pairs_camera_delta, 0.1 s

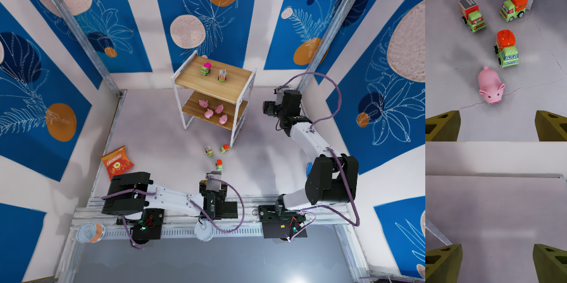R 290 -177 836, -2 -49 87, 100 -3 1, 57. L 7 186 782, 10 -36 93, 99 8 -7, 59. Camera 850, -1 -50 -87

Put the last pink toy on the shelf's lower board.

R: position x=+0 y=+0 z=+0 grip=+1 | L: position x=-4 y=-8 z=+0 rotation rx=+2.4 ry=-0.6 rz=-0.2 grip=+1
